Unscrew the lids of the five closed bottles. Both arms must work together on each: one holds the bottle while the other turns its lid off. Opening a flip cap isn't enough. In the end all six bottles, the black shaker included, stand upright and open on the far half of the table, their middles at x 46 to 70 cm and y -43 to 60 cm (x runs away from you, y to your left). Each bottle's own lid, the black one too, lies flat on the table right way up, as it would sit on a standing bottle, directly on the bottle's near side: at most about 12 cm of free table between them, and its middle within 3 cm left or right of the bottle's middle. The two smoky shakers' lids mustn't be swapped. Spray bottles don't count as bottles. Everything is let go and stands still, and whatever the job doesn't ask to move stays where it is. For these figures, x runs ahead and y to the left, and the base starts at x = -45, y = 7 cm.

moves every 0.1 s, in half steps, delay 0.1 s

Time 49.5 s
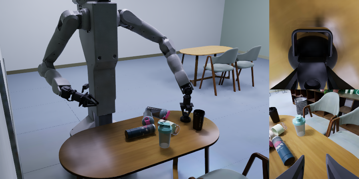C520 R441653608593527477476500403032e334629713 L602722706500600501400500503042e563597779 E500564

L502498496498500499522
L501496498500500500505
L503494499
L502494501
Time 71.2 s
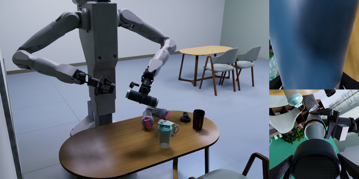C520 R464636633595531493522453585065e310598667 L509655625476554420479578559065e566595764 E500564

R499494502 L504500502
R499492502 L504500502
R499494502
R500496500
R501496498
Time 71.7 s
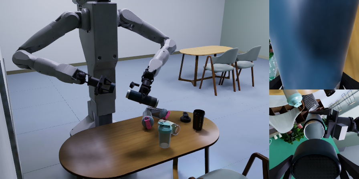C520 R464636633595531493522452585065e310598667 L510655625476555420479578559065e566595764 E500564

R501496498
hold
R500496500
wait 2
R500496500
R500496500
hold
R498504499501502503490 L500484500500500504490
R495512497502504505490 L498472499500500509490
R489532499504506514490 L490446493497502514490
R485548499506506519490 L482426488497502519490
R487538502506504514490 L481438490497502514490
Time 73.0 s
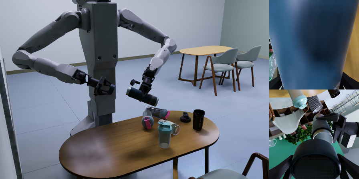C520 R462640632593536490528453584065e310598667 L509650624472553420473575560065e567594765 E500564

R488536501506504514490 L469444481496502516490
R486544497507506517490 L457448475499502520490
R486550497506508519490 L448444470498504521490
R493532501505504512490 L457454475495504513490
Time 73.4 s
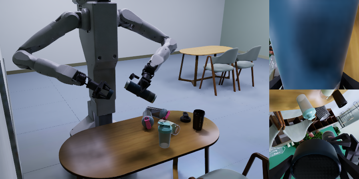C520 R459649631587548488537454581065e310598668 L505640621466549420464572559065e567594763 E500564

R493530501505504512490 L453466473497504514490
R488540496505506516490 L443476467499504520490
R488546493506508519490 L434474458499504522490e465540459
R493528501505504512490 L446478469499504515490e470532471
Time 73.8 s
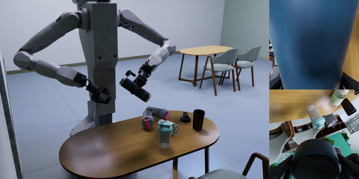C520 R456657631581557485546455577065e311600668 L496635615460545420457568560065e564598757 E500564

R492528498505504512490 L442490473498504517490
R488540496505504516490 L438506471500504521490
R488546496506506519490 L437508462502504522490
R494530499505504512490 L447500472500504516490
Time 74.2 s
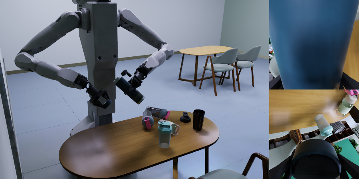C520 R454665630573566484553458574065e313602669 L486634609453539421450562560065e558605751 E500564

R494528499505504512490 L443504474498506517490
R488538496505506516490 L445514468499506520490
R488546493506506519490 L446530462502504522490
R496530500505502512490e518518509 L452516475501504514490
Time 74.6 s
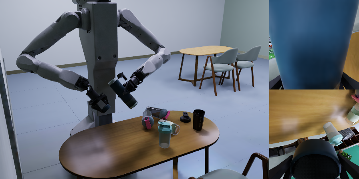C520 R451673629565574484561462570065e315605669 L477638603447534422445556562065e551611744 E500564

R495528497505504512490e518518509 L447518481500506516490
R488538496505506516490 L446530478503506520490e449532477
R488548501508506520490 L453546470505504521490e440536472
R494534503507504513490 L458528480500504516490
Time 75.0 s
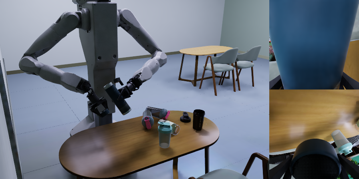C520 R448681628556582484568467566065e319609670 L469644598441529424441548565065e543616739 E500564

R497528496506504510490 L453530486502506517490
R491536495506504514490 L456542485503508520490
R486546492506506519490 L463556476505506521490
R494530499505504512490 L467534485503504515490
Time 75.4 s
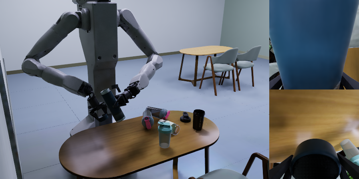C520 R446689627546588486573472562065e323612671 L462654595436524427437539568065e534621735 E500564

R498528504505502512490 L464532487503506515490
R492536498507504517490e525506484 L464542487501510519490
R489544494507506517490e529506479 L469560481505508521490
R496526491503504511490 L474540489504504514490
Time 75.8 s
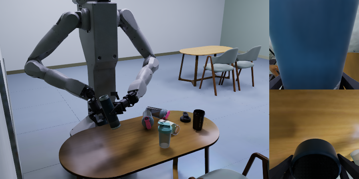C520 R443698629536593489578477557065e327615671 L457664592430518431437529572065e526624730 E500564

R495524488502504513490 L472536492504506514490
R490538493507504517490 L472544492503510520490
R492544498509504516490e534508479 L476562485505508521490
R496528498505502512490e520496475 L481538490502504513490
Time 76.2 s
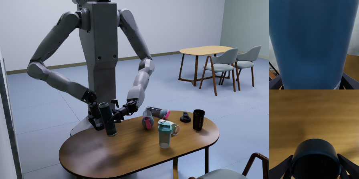C520 R441706627525596491583483554065e332617669 L454676591425513435437519576065e517626724 E500564

R494524490505504512490 L481532490502506513490
R489532478503506515490 L481538490504510518490
R490544485507506517490 L484564487508508518490e403490430
R499528502505502512490e526498477 L482538491502504513490e424490451
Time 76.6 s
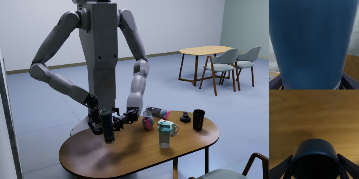C520 R437714625514599494586491550065e337619666 L453687590421508439440510579065e506626716 E500564

R497532505507502513490e528496472 L477534492501504514490e412474428
R492536489506504514490 L478548495505510516490
R488528471501506514490 L485544490504508514490e423490418
R499534488502504508490 L486540488502506510490e453518448
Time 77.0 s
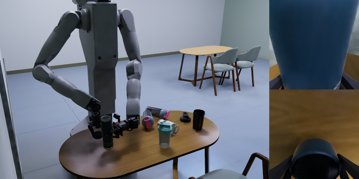C520 R435721626504600499588498547065e342621663 L452697591418503443443502582065e493625705 E500564

R501546503506500506490e505542473 L484538487501502507490
R500546504e505524469 L487534495
R500532491 L495534502
R501512478 L499518497
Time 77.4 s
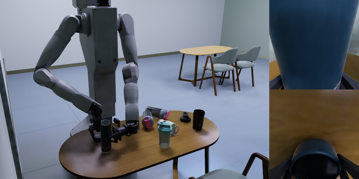C520 R435728628500600503589498546065e343627660 L450703590417500444444499583065e486627698 E500564

R499510486 L493504492
R499510497e501496485 L493502496
R501506498e500496487 L492502498
R501500494498500499525 L494502499500502500525
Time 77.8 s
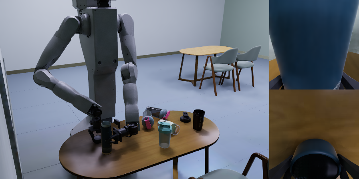C520 R435729626500600501589499546065e344627659 L450704589417500444444499583065e484626694 E500564

R500502496498500499525 L494502499500502500525
R497506501500500500522 L496502500500502500523
R500504500502500501505 L497504501500500500506
R500504500 L501506503
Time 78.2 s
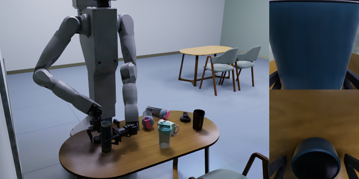C520 R435728625501600501589499546088e343627658 L449704589417500444444499583088e483625694 E500564

R499504502 L502506501
R499504502 L502506501
R500504500 L500504500
R500504500 L502506501
R498498499 L511504506
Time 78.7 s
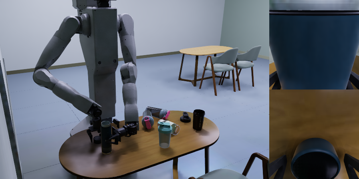C520 R435728625501600501589499546088e343627658 L449702588417499444444500583088e484626695 E500564

R498490499 L516502513
R500472500 L539496532
R501458498e481478476 L561498544
R501450498497502496500e476474473 L572492552500500496500
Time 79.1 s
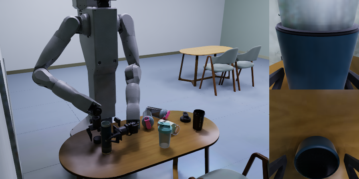C520 R435725626500600502589500546088e342625657 L452700590417499444444499583088e493632704 E500564

R500446487495506497500 L575490551498498492500
R500458484495506497500 L557494542499498493500
R503464490497512494500 L553498542496496486500
R504464493495520488500 L555500541493494478500
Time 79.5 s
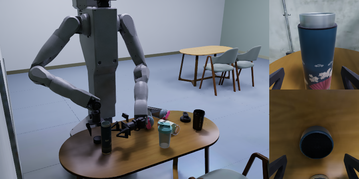C520 R435715624502600499591499542088e338621654 L465697597418503442442503582088e509636720 E500564

R501474498496516491500 L536498535495498484500
R495480497496520491500 L547502534495496479500
R499476497497528485500 L561508539494492469500
R496484500498520490500 L537500533493498478500
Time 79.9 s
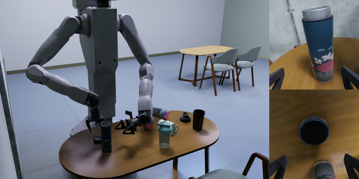C520 R436708622509599494596493528088e333619655 L474696603422512439441516579088e520637730 E500564

R496482500498520490500 L549506535496498478500
R500474496497528485500 L556508539495496468500
R498482499499520488500 L533498531494500477500
R496482500500520487500 L546504533496500478500e536492544
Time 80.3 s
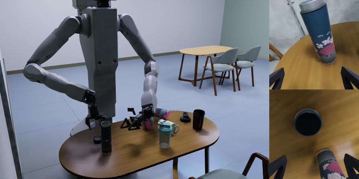C520 R437702621517598490598484513088e329618657 L483696609426524437444531577088e530634740 E500564

R499474493500528482500 L557510537496498469500e541488551
R498482499499520488500 L533502531496500478500
R497482501501518489500 L543500534497502476500
R502474496503526481500 L557504537496502469500
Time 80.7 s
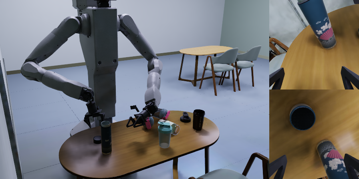C520 R437697619525596486597475498088e324615660 L492697614432535436450542576088e537631748 E500564

R500482500501520485500 L534498530498504478500
R494482499502520488500 L548502530499502477500
R501474498503526481500 L558504536499504468500
R499482497503518486500 L535498528499506477500
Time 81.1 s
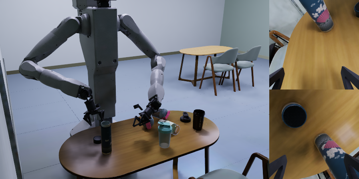C520 R438692618533593482591464482088e321614662 L501698621438547437461552576088e544627754 E500564

R497482501505516487500 L546498529499506477500
R501474498506524480500 L559500534499508468500
R497482496503518486500 L537494524499506477500
R496484500505518487500 L548496525501506478500
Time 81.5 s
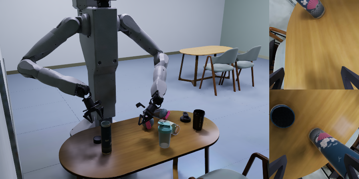C520 R438686616542588479582453468088e317613665 L510698627445557440476558578088e551622759 E500564

R502474496509524480500 L556502535501510469500
R499482497506518485500 L536498526501510478500
R497484501508516486500 L545496526502510479500
R501476498510522481500 L556500535503514472500e523478521
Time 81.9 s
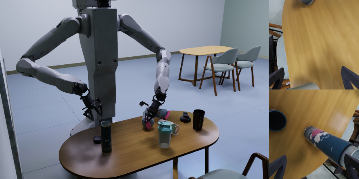C520 R439680615549584477571446455088e314611667 L519698633452567443490560579088e556616763 E500564

R498482499506516485500 L539498525502512479500e516486517
R497482501508516486500e485494510 L542498527504512480500
R501476498513520480500 L551500536505516473500
R500480496508516484500 L534500530503514481500
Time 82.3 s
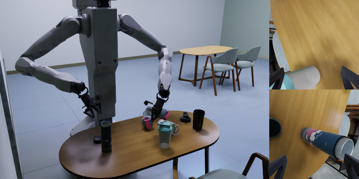C520 R439675614556579475557441443088e312610670 L529698639459576450508558581088e560612765 E500564

R498482495508516484500 L545494526503514481500
R500476500514518478500 L556496532507518474500
R498484499510514485500 L541498524506514480500
R500484500510514485500 L543496525507516483500
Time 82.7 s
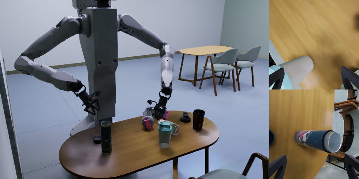C520 R439669611563573473542439433088e309610673 L539698645467584457525552582088e564607767 E500564

R503476499516518479500 L549498535510522478500
R502482501511514483500 L537498524507516483500
R500486500511512483500 L544496524506516485500
R503478499517516477500 L550498534510522481500
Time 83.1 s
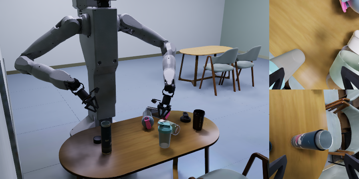C520 R439664610569567472527440425088e308610677 L547697650473590466541543580088e567603768 E500564

R501482498513512484500 L540498526508516484500
R503488504512508486500 L539496521507514488500
R504486502513510484500 L533500522508516489500
R501484498512510486500 L533500522508516489500
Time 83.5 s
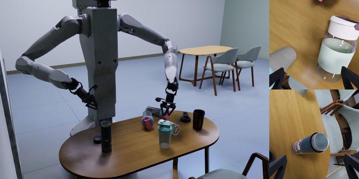C520 R440659609574561472513445417088e308612681 L555697656479594475555533577088e569599768 E500564

R502490501508508489500 L526500516506512492500
R502492501507506490500 L522500514506510494500
R502496501506504492500 L518500514505508496500
R502496501506504494500 L514502512505508496500
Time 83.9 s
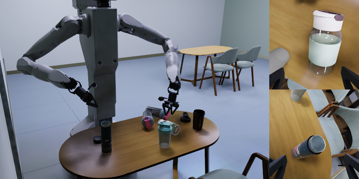C520 R440656608577557471505449414088e308613684 L560697659482596481563526573088e571597768 E500564

R501496498506504494500 L512502511505508496500
R502496501506502494500 L511502508504506497500
R502498501503502495500 L508502506502506496500
R500498500503502495500 L510502507
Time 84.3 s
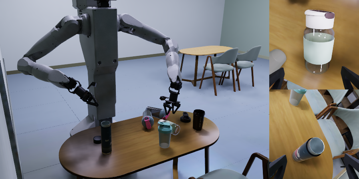C520 R440654608579554471501452412088e309614685 L563696661484597484566523571088e571597768 E500564

R499500502505502496500 L505502507503504499500
L502502505
hold
R502504501 L497502501
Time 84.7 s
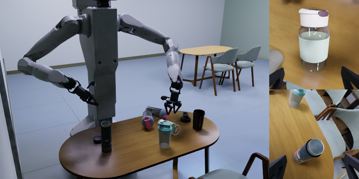C520 R440653608580553472499453412088e309615686 L565696662485598486568521570088e571596768 E500564

R500504500 L495504502
L496504503
R500504500 L499504502
R500504500
hold
R500504500
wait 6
L498510499
L499518497
L498538492500502500500
L498554487501504498500
L489566483
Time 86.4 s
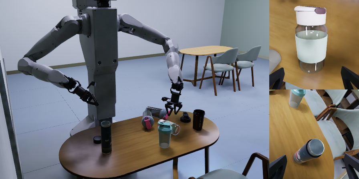C520 R440653608580553472499454411088e309615686 L567700661486598486569520570088e571598766 E500564

L484570480499504502500
L485568485
L487564491e484526466
L487558491e487522468
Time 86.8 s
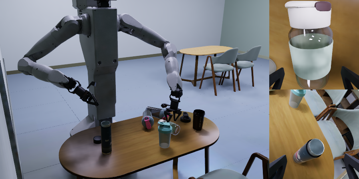C520 R440653608580553472499454411088e309615686 L565712659485598486570520568088e567604760 E500564

L493552487
L500538479
L497534485
L496524491
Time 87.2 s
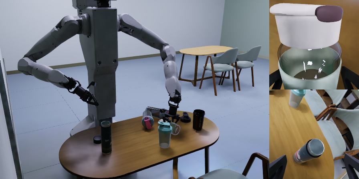C520 R440653608580553472499454411088e309615686 L563722658485598487570520568089e564607756 E500564

L496518495
L498508495
L500506496
L500504496498500499460
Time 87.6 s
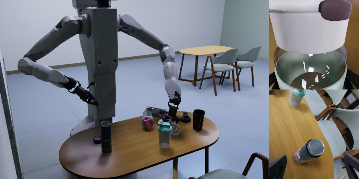C520 R440653608580553472499454411088e309615686 L563724658485598487570520568089e563609754 E500564

R500504500 L500504496498500499460
L500504496498498499460
L499504497498498499460
R499504502 L499504497498500499460
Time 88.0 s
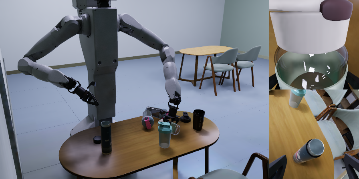C520 R440653608580553472499454411088e309615686 L563724657485598486570520568081e563609754 E500564

Le504498493
hold
R500504500 L499504502
R500504500 L500504500
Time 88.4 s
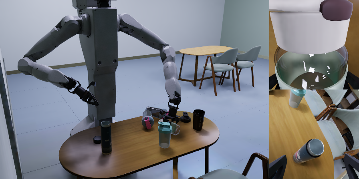C520 R440653608580553472499454411088e309615686 L563724657486598486571520568081e563608753 E500564

R502504501 L500504500
R504504502 L500504500
R511500506502502496500 L500498500
R517498507504504493500 L499492497
R524496511505504491500 L500480500
R527494512506504489500 L500468500
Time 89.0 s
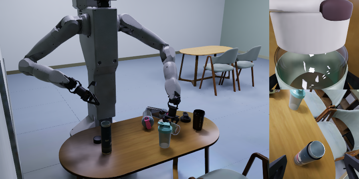C520 R442653609581551472497455411088e310617687 L562724657485598486571520568081e564607754 E500564

R529494513506502489500 L500450496497496501490
R531492510506502489500 L504434488495494502490e528466520
R528492506505502491500 L493424478489490503490e528464524
R527492505505504491500 L490420472486488504490
